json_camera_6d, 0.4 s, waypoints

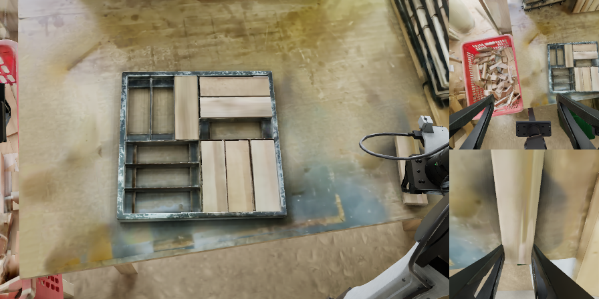R 374 72 902, -9 36 93, 100 4 8, 43. L -323 -47 569, -10 -10 99, 99 1 10, 98. Camera 852, 8 -39 -92
{"right": {"position": [0.374, 0.072, 0.902], "rotation": [0.011, -0.931, 0.365, 0.995, 0.045, 0.084], "gripper": 0.043}, "left": {"position": [-0.323, -0.047, 0.569], "rotation": [0.015, -0.995, -0.097, 0.995, 0.005, 0.102], "gripper": 0.098}}

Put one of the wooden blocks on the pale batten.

{"right": {"position": [0.375, 0.072, 0.906], "rotation": [0.007, -0.932, 0.363, 0.996, 0.040, 0.082], "gripper": 0.002}, "left": {"position": [-0.323, -0.047, 0.569], "rotation": [0.015, -0.995, -0.097, 0.995, 0.005, 0.102], "gripper": 0.098}}
